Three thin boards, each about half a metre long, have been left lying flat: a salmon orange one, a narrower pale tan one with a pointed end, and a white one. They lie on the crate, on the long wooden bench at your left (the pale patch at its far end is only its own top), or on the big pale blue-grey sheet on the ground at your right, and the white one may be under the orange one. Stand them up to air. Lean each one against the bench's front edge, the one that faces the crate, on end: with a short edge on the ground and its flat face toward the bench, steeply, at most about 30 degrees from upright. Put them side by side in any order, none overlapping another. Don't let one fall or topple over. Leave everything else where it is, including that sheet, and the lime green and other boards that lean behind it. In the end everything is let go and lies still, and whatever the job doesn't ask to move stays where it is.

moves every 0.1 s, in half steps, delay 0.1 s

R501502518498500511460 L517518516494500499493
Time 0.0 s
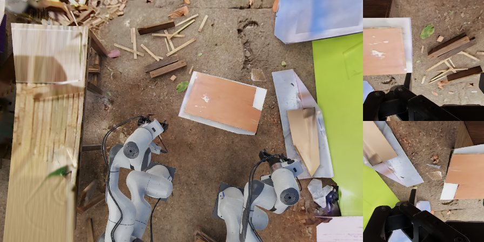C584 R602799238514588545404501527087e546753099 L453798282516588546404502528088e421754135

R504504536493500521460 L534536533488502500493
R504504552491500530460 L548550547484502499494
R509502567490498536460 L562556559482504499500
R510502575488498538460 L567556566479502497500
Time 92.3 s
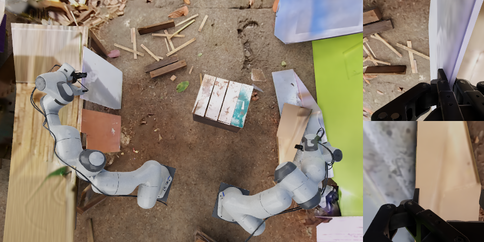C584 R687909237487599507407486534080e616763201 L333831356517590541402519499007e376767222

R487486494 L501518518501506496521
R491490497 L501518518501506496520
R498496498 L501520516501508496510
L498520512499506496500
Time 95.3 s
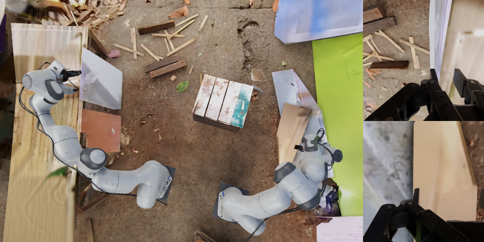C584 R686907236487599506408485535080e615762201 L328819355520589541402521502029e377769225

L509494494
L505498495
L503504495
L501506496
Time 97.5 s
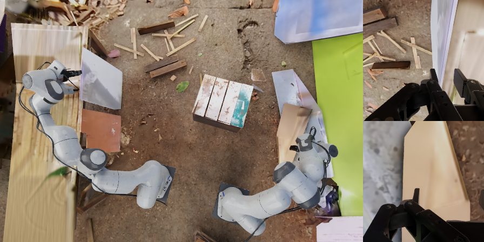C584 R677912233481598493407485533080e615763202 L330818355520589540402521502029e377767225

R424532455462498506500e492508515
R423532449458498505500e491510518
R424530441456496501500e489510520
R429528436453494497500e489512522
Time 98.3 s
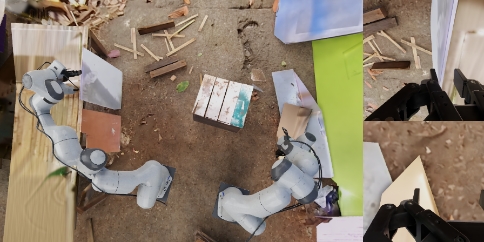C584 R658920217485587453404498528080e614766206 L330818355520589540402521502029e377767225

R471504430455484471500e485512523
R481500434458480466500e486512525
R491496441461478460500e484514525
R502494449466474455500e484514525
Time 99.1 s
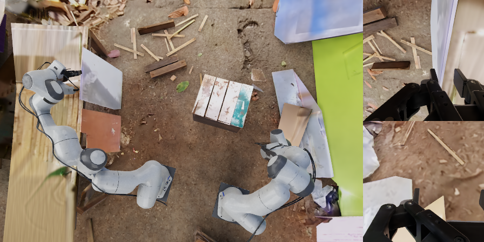C584 R657921202531562428408540495080e611770211 L329818355520589540402521502029e377767225

R527490520502462449500e481512523
R526492534508460450500e481514523
R522494547515458453500e481514523
R515498558522458458500e481514521
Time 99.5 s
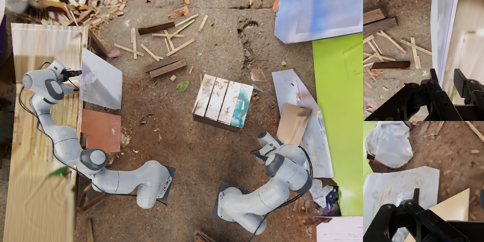C584 R663920207560552439424561478080e610772214 L330818355520589540402521502029e377767225

R509500567527458463500e481512521
R502500575531458467500e481512519
R494500578534460472500e481510519
R484502579535460476500e483510519
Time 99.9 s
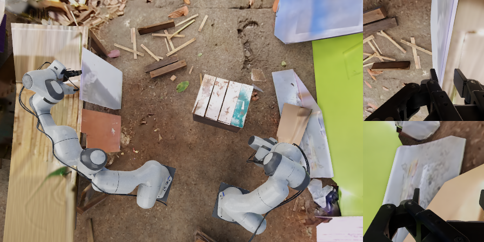C584 R665921219580547463443577472080e609773216 L330818355520589540402521502029e377767225

R478504578536464482500e482510517
R472504577536466486500e484510517
R467506572535468490500e484510517
R466506564531472493500e484510515
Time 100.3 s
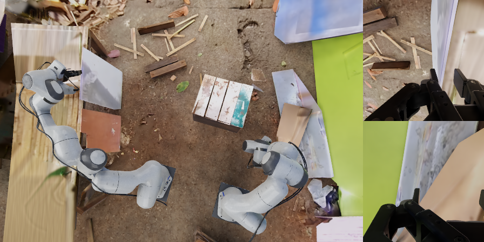C584 R663921235589544492455587479080e607775218 L330818355520589540402521502029e377767225

R464506554528474496500e486508514
R465504546524478496500e488508512
R467504536520482497500e488506512
R473504522516488499500e489506510
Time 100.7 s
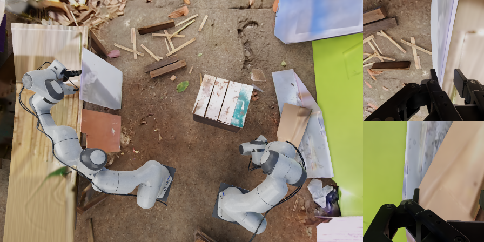C584 R659922245590543510459590486080e606776219 L330818355520589540402521502029e377767225

R479504509512492498500e489504510
R486502498506496499500e491502507
R491502491
R492502489
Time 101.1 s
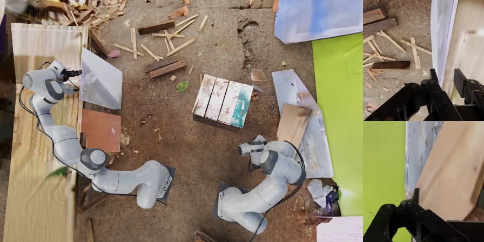C584 R657922248589542514459590489080e606776219 L330818355520589540402521502029e377767225

R492502489
R492502487
R494502489
R497500492
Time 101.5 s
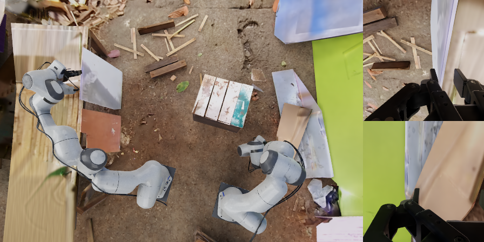C584 R656922247589542515459590489080e606776219 L330818355520589540402521502029e377767225

R501500494
R504498497
hold
hold
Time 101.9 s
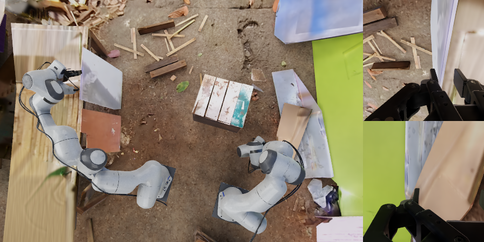C584 R656922246590542515459591489080e605776220 L330818355520589540402521502029e377767225

hold
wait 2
R501522520500502500471
R502546540502502500471
R502548540502502500474
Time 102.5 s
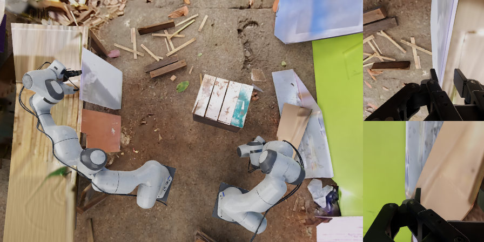C584 R656923247590542515460591489071e605777220 L330818355520589540402521502029e377767225

R503566546500504500483
R504576550500506500493
R509576543498508500500
R512572537498508500500
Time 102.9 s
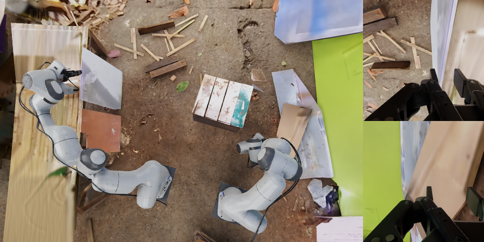C584 R657929254590541516460591491050e605784223 L329818355520589540402521502029e377767225

R518562522496506499500
R522554513494504499500
R525542506494504499500
R529532503494504501500
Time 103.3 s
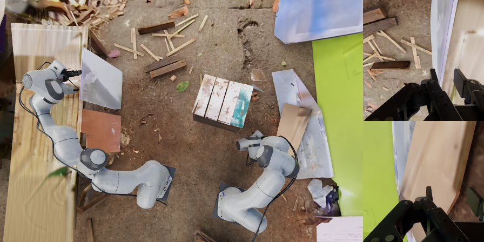C584 R658937257590540516460592493050e606792225 L329818355520589540402521502029e377767225

R529524505494502501500
R529520505492502503500
R529518505492502503500
R529518505493500505500
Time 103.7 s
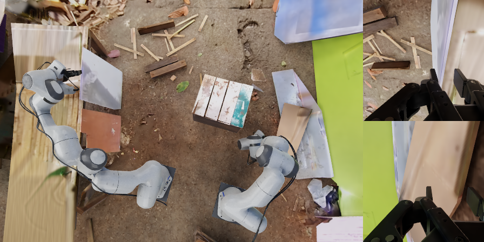C584 R662938258591539515462592493050e607795225 L329818355520589541402521502029e377767225

R529520503493500505500
R527520504495500505500
R525518504495500505500
R523518504494500503500
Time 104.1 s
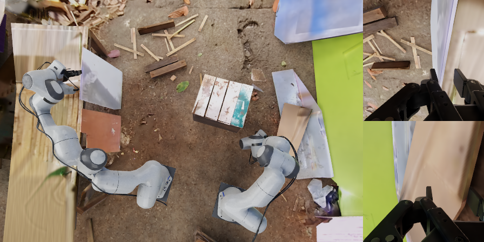C584 R665939258591539514461592493050e608796225 L329818355520589541402521502029e377767225

R525516504494500503500
R523516504494500503500
R519516505493498505500
R515516504493498505500
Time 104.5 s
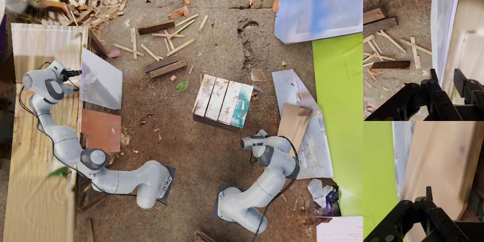C584 R667939258591539514462592494050e608796224 L329818355520589541402521502029e377767225

R513514504495500505500
R511514502494500503500
R509514503494500503460
R509514503494500503460
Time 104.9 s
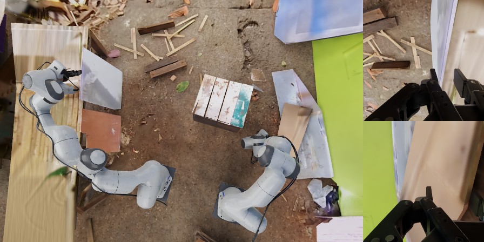C584 R668939259591539514461592493049e609797224 L329818355520589541402521502029e377767225

R506512501494500503460
R504508501496500503463
R502504502498500502471
R498500502500500502481
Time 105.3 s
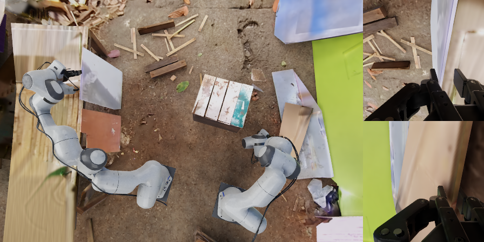C584 R670941259591540513460591491019e610798223 L329818355520589541402521502029e377767225

R496500503500500502481
R494500501500500502481
R494500501
R496500501
R496500501
R496500499
R496500499
R496500499
R496500499
R496500499
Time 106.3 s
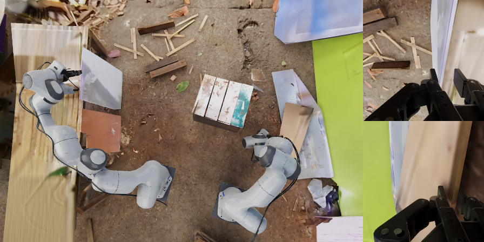C584 R669941259590541513460591491019e610797223 L329818355520589541402521502029e377767225

R496500499
R496500499
R496500499
R496500499
R496500499
R496500499
R496500499
R496500499
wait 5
R494502499
R489502498
R483502497
R479502495
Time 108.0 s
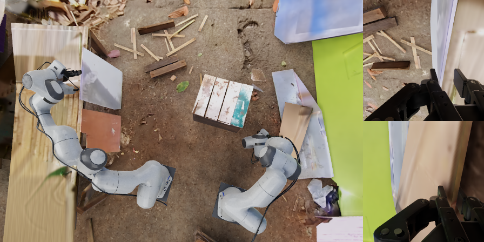C584 R669941259590541513460591491019e610797223 L329818355520589541402521502029e377767225

R477502496
R479500495
R487498496
R493496495
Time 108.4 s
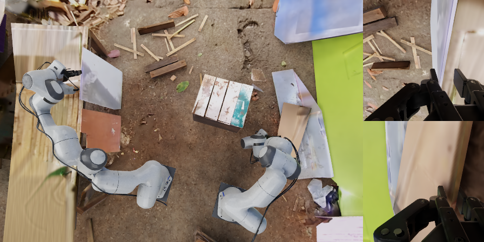C584 R666942259589543514458590490019e610797223 L329818355520589540402521502029e377767225

R497494496
R499494496
R499494496501502496531
R499494496501502496531
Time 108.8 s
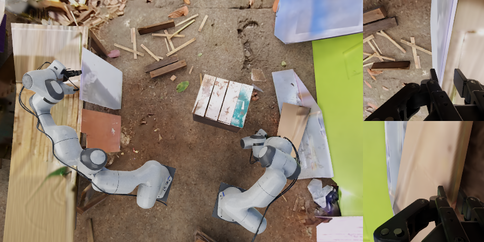C584 R665942259589543514458590490019e610797223 L329818355520589540402521502029e377767225

R499494496501502494530
R508490501503502493522
R516486501503504493513
R518488501503504493505
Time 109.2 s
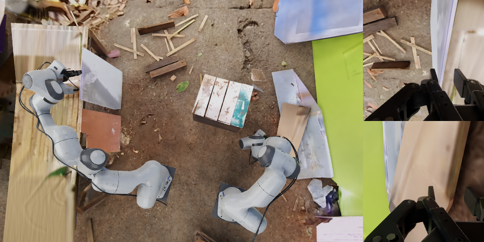C584 R663942258589544514458590489048e609797224 L329818355520589540402521502029e377767225

R516492501503504495500
R511494502
R507498503
hold
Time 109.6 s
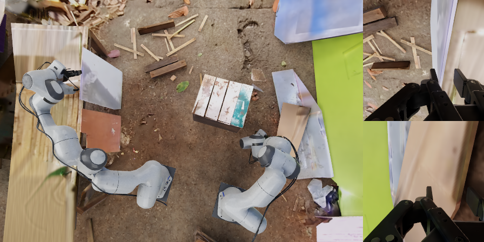C584 R665941258590541513460591491050e609797224 L329818355520589540402521502029e377767225

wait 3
R498508500
R500512498
R500516498
R500520498
R500520500
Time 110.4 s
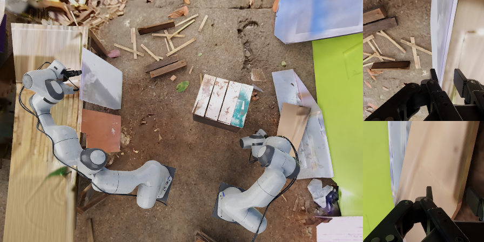C584 R665941258590541513460591491050e609797224 L329818355520589540402521502029e377767225

R500518500
R500514500
R500512500
R500510500
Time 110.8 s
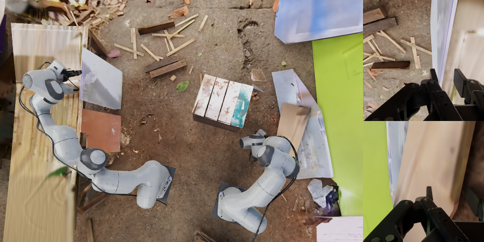C584 R665942258590541513460591491050e609798224 L329818355520589540402521502029e377767225

R500508502
R500508500
R500508500
R500508500
R500508500
R500508500
R500508500
R500508500
R500508500
R500502500
R500494500
R500494500
R500494500
R504494501
R508494501
R512494502
R514496502
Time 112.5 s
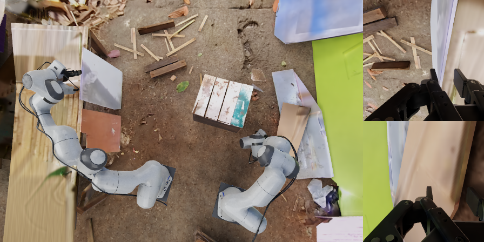C584 R666942258591540513460591491050e609798224 L329818355520589540402521502029e377767225

R514498502
R514500502
R515500504
R517500503
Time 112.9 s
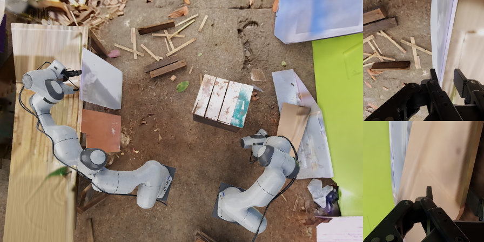C584 R668942258591539512461592492050e609798224 L329818355520589540402521502029e377767225

R513500504
R509500503
R504502501
hold
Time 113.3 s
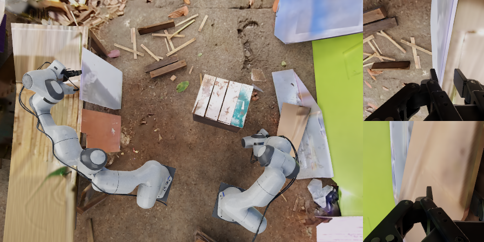C584 R669941259591539512461592492050e609799224 L329818355520589540402521502029e377767225

hold
hold
hold
R498496500
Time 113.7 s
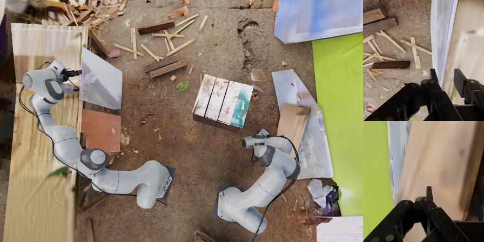C584 R670942259590541513460591492050e610799223 L329818355520589540402521502029e377767225

R496496501
R496496501
R496496501
R498496500
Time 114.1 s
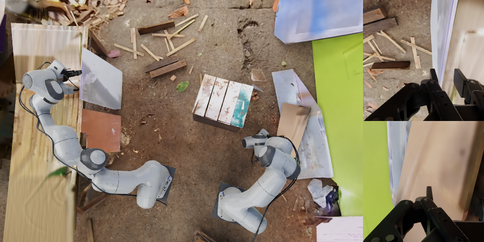C584 R670942259590541513460591491050e611798223 L329818355520589540402521502029e377767225

R498496500
R498496500
R500496498
R500496498
R500496498
R499496496
R499498496
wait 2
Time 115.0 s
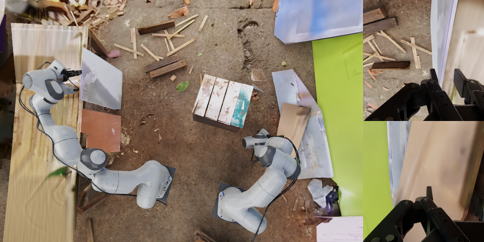C584 R669942259590542513459591491050e611798223 L329818355520589540402521502029e377767225

hold
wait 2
R502498500500500498483
R502498500500500498483
R502498500500500498487
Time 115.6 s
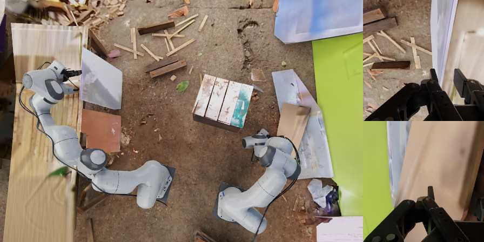C584 R669942259590542513459591491037e611798223 L329818355520589540402521502029e377767225

hold
hold
hold
hold
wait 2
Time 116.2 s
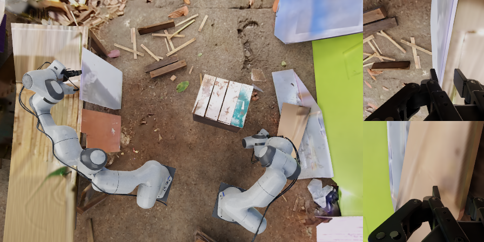C584 R669942259590541513460591491033e611798223 L329818355520589540402521502029e377767225

hold
hold
R500470502500500500467
R498440502500498500467
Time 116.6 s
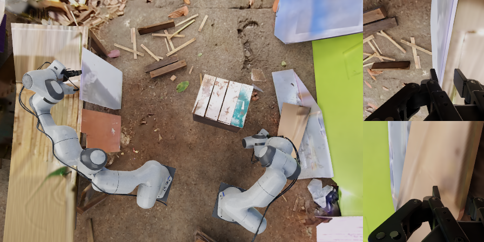C584 R670941259590541513460591491031e611797223 L329818355520589540402521502029e377767225

R502402502500496500470
R504374501500496502477
R504362499501494504480
R501360496501492504483
